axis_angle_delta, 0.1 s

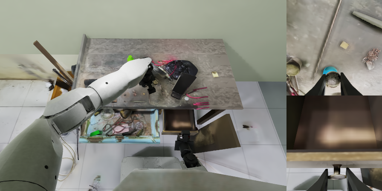R 298 -172 -46, 72 -1 -70, -2 -100 0, 26. L 604 49 68, -1 0 -100, -38 93 0, 21. Base. Head 0 66. Camera 162 60 878, 41 0 -91, 0 -100 0

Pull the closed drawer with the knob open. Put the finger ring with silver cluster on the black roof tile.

right position: -0.1 0.0 0.0; rotation: -0.36 0.53 0.77 0.2; gripper: 0.0
left position: 0.0 0.1 0.0; gripper: 0.0
head: 0.0 -0.2
